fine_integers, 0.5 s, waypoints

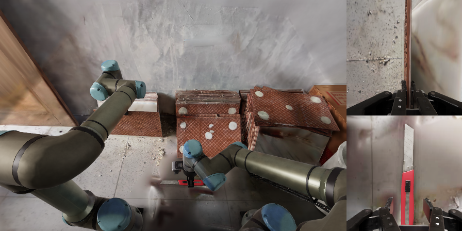R 200 6 63, 0 0 -100, 100 2 0, 56. L 519 378 235, 1 0 -100, 100 -5 0, 8. Camera -128 58 930, 67 4 -74, 4 -100 -3
20013,554,6350,-21994,-22428,19,5567,51856,37778,23500,22726,21668,87,804

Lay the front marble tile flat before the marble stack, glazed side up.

20002,532,6361,-22022,-22498,-37,5624,48211,39266,26525,21487,22970,29,31
